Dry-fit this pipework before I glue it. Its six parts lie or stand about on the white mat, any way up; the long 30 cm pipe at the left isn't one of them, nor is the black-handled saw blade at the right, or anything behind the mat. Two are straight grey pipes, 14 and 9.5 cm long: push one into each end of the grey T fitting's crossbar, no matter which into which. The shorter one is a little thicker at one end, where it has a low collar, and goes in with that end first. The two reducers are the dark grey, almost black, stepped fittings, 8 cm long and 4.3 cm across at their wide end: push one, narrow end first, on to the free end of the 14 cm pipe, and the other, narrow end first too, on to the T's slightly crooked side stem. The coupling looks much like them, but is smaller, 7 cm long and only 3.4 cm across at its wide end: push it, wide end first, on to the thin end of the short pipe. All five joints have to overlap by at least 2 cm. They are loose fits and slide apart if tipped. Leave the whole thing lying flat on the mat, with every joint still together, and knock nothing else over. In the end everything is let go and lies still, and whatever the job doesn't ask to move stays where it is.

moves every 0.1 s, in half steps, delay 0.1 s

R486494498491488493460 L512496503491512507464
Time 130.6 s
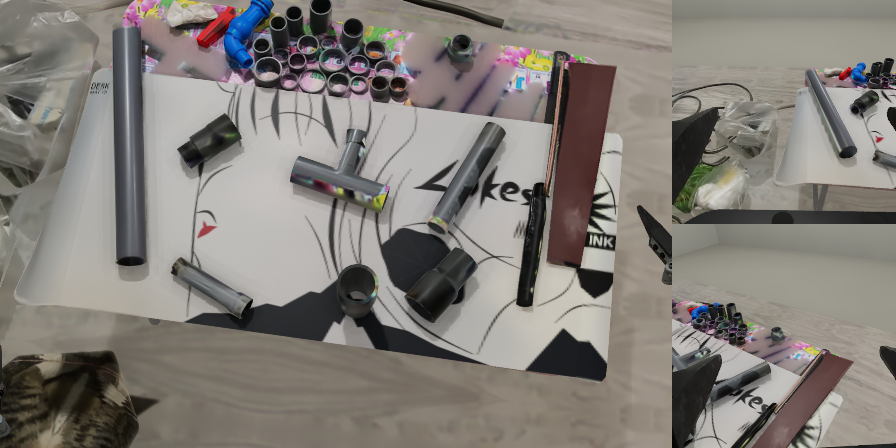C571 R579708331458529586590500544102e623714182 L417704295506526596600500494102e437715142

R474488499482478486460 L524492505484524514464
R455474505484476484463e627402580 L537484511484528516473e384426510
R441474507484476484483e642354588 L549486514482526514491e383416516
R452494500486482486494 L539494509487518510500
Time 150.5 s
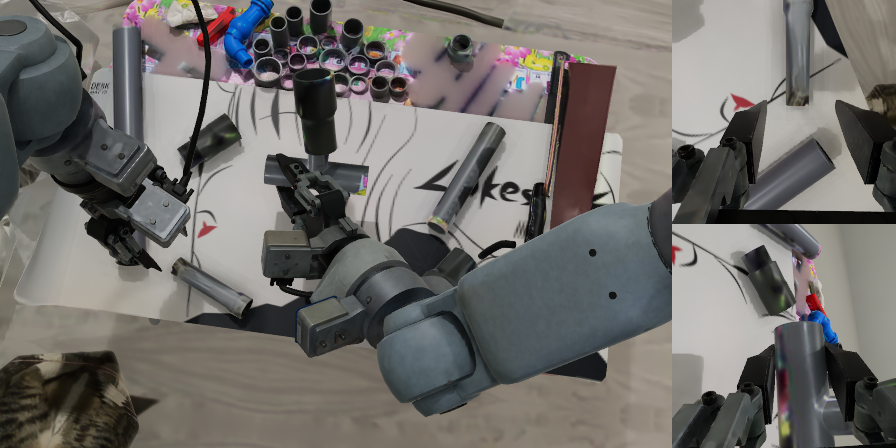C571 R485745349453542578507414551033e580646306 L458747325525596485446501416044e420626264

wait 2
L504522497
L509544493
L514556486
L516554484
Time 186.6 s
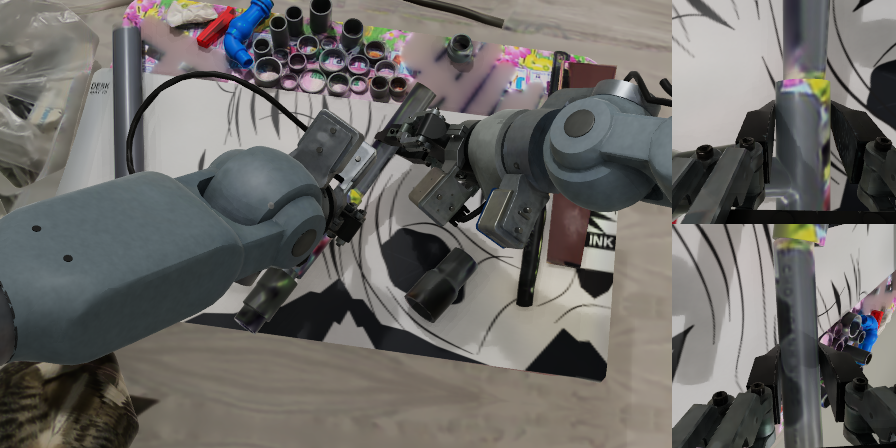C571 R514746357444574538431433527025e617635291 L503752341522591535580504440033e429629270

R495484495498498502490
R496484498496500503490
R496490500491500507490
R492496499488498513490 L498502502
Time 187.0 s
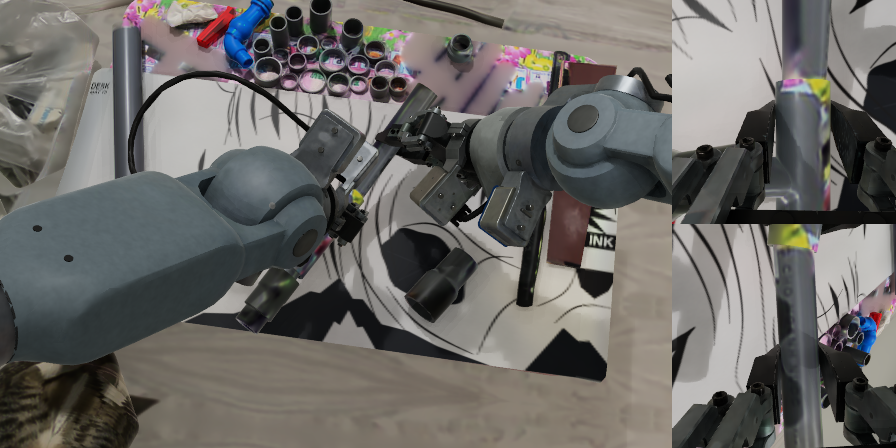C571 R515745356443574536431434529025e618634290 L504752341522591535580504440033e429629270

R492504499486500514490 L498502502
R492508499484500514490
R490510497482500514490
R491512495484500514490
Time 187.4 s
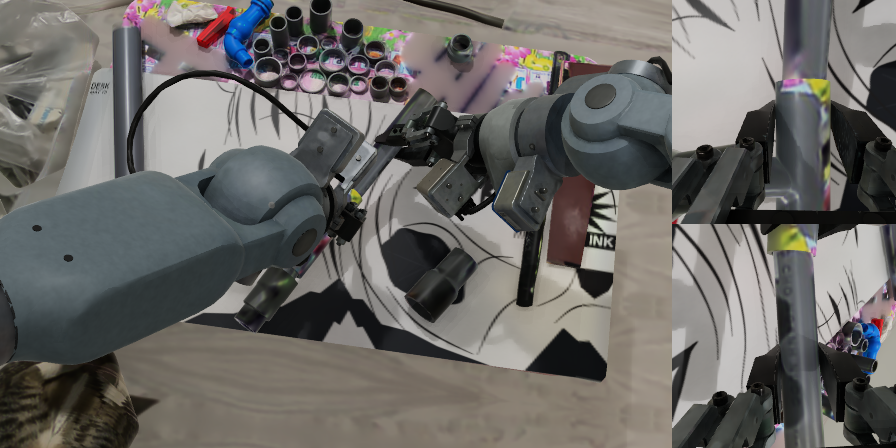C571 R514747356437572528437431536025e619637290 L503752341521591535580504440033e429629270

R489510493486500512490
R487510490489500511490
R486506486491498507490
R484504484494498503490
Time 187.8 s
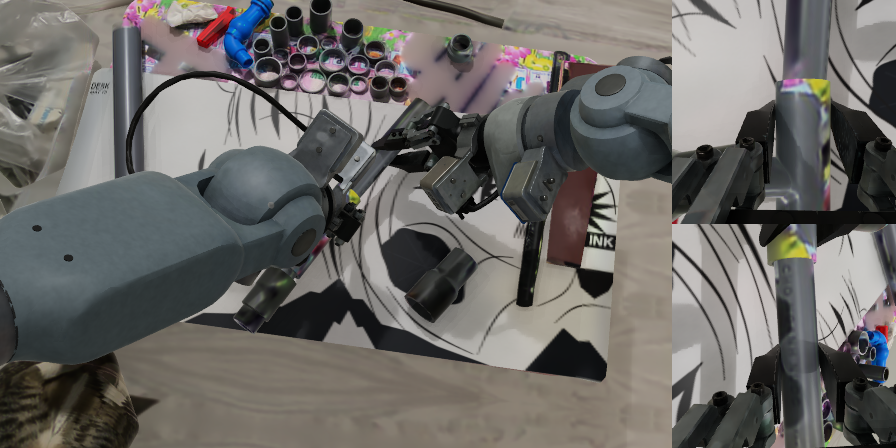C571 R513749354432570522442430542025e618641291 L503753341521591535580504440033e429629270

R486502486
R486500484
R486500484
R486498484
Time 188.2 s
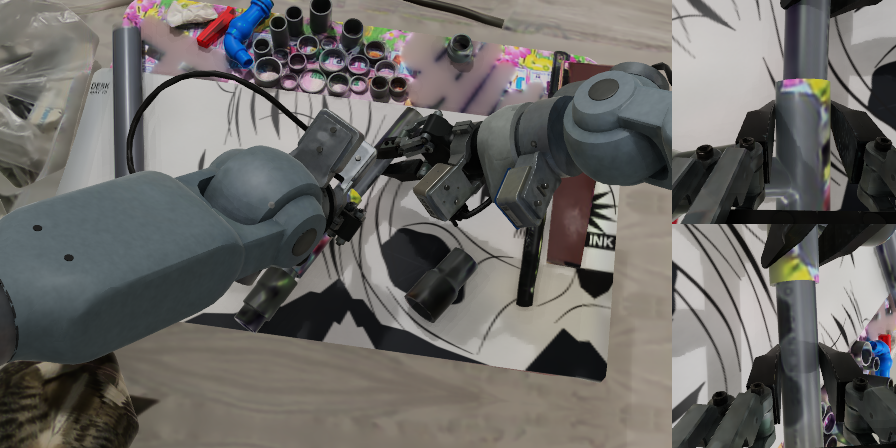C571 R511750352431570520442430543025e618641292 L503752341521591535580504440033e429629270

R486498486
R488498486
R488498486
R491498491
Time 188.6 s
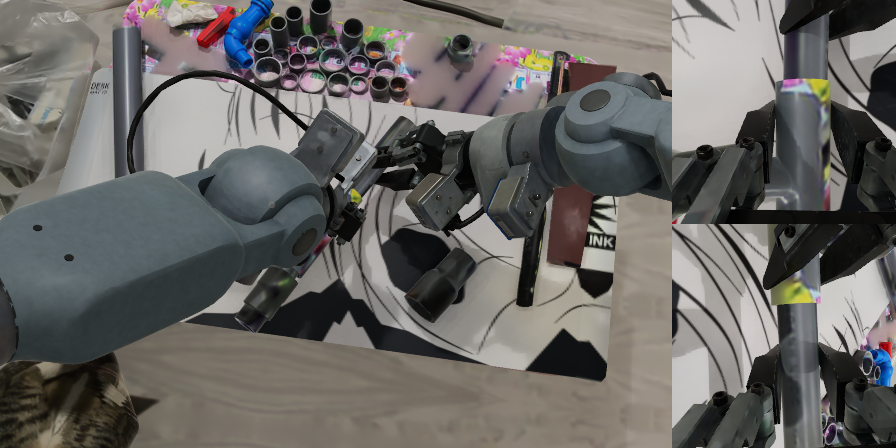C571 R509750349431570520443430543025e618641292 L503752341522591535580504440033e429629270

R493498495
R496496498
R496496498
R496498498
R496498498
R496498498
R496498498
R496498498
R496498498
R496498498
hold
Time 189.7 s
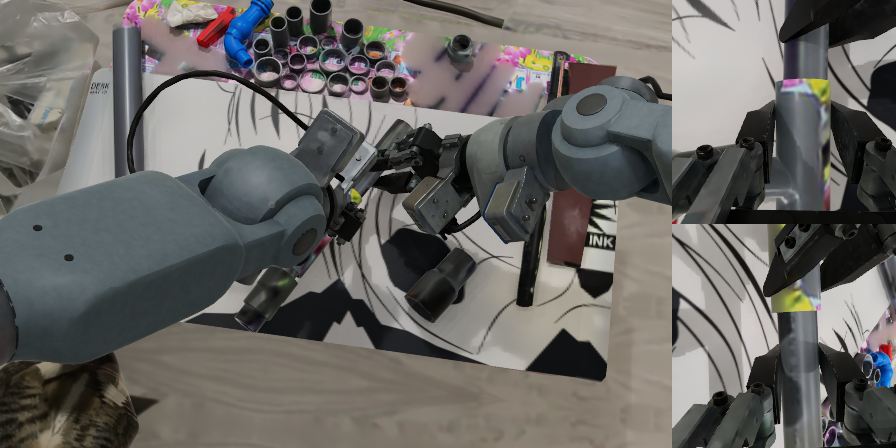C571 R508750349431570520442431543025e618641292 L503752341521591535580504440033e429629270

hold
R498498498500500502520
R498498500500500502520
R500500500500500502517
R509506507502502498505
R509504507
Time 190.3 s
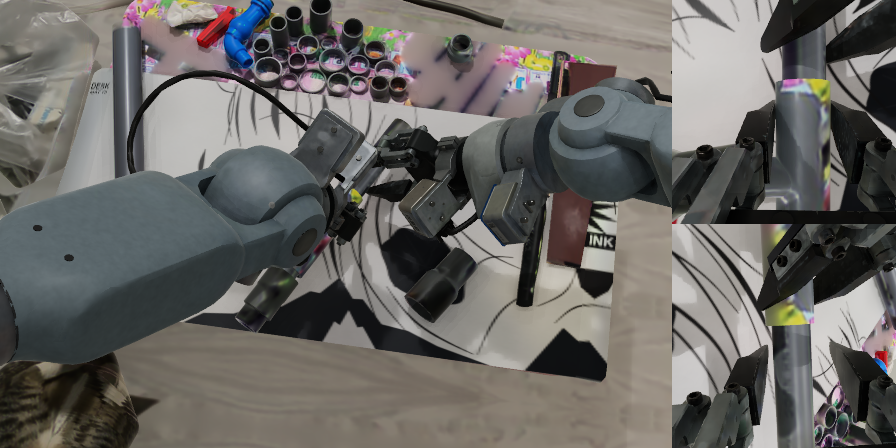C571 R507749348430569520443430543043e618641292 L503752341522591535580504440033e429629270

R505504505
R504502502
R521486494495506491500
R540470487492510483500
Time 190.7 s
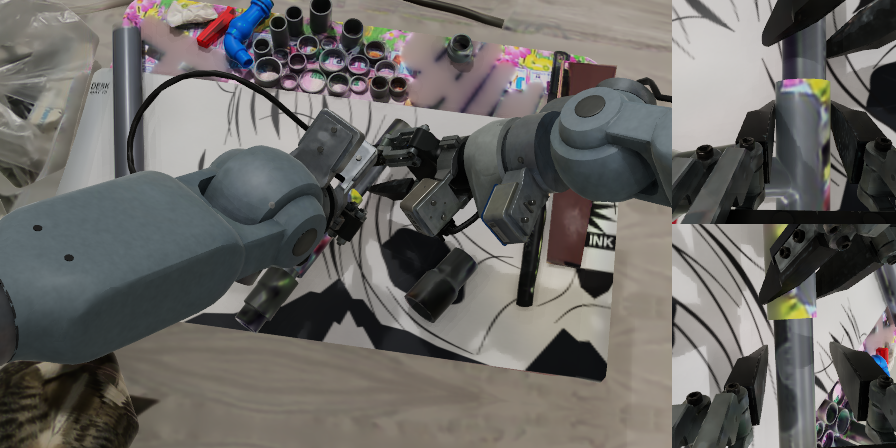C571 R508750348432570520442431544043e618640291 L503752341522591535580504440033e429629270

R545456475493510477500
R549458466491510473500
R530472471494506483500
R530478469494506483514
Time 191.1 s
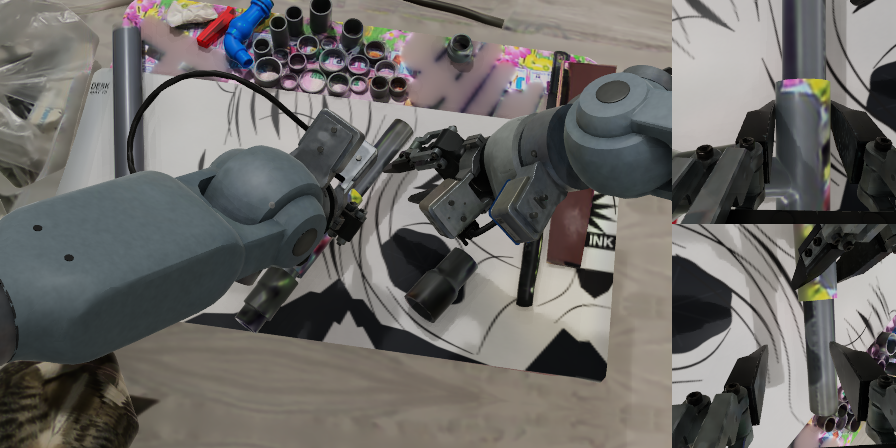C571 R518743343446581520436444553043e622632287 L503752341522591535580504440033e429629270

R546488453491510475514
R529484463494506481510
R525486459494504481500
R538490452491506477500
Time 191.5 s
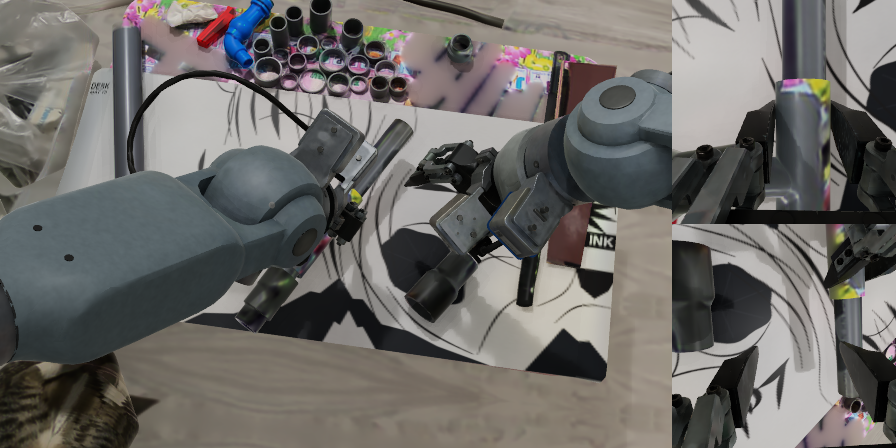C571 R525741336459589518432457559057e623626284 L503752341522591535580504440033e429629270

R527488457492504481500
R524494465496504481500
R524500465494504481500
R519500464494502483500
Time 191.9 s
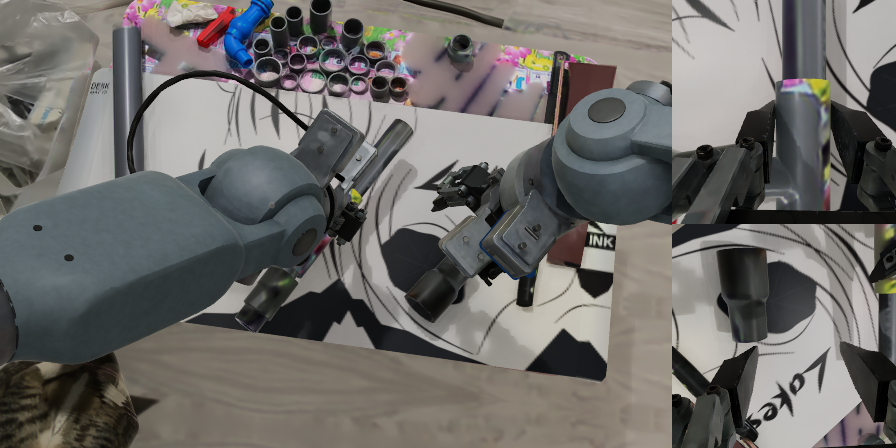C571 R532740328473595515429470564057e621621282 L503752341522591535580504440033e429629270

R517500474497502488500
R508500483499502492500
R505508491497500494500
R503512494499500494500
